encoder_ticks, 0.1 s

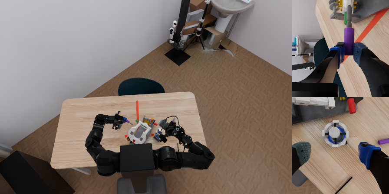R joints -9 75 -13 115 56 14 -34, 229 -176 174, 34 35 -87, 71 -70 0, 74. L joints -48 -29 50 40 57 -4 -69, 353 90 139, 17 -85 -49, -40 40 -83, 15. Camera -162 -38 1334, 50 -3 -86, -8 -100 -1
1945,2907,1902,3360,2690,2208,1657,74,1497,1717,2614,2504,2695,2002,1259,15

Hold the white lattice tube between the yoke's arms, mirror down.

2003,2834,1847,3325,2635,2222,1629,74,1497,1716,2614,2504,2695,2002,1259,0
